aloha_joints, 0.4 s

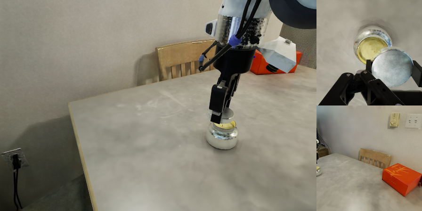R joints 30 27 1 -115 -1 144 1, 531 310 102, 3 1 -100, -47 88 0, 62. Camera 262 627 353, 76 -41 -51, -48 -88 -1
[0.517, 0.468, 0.012, -2.007, -0.024, 2.518, 0.012, 0.71]

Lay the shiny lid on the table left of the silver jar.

[0.607, 0.594, 0.018, -1.819, -0.029, 2.425, 0.116, 0.25]
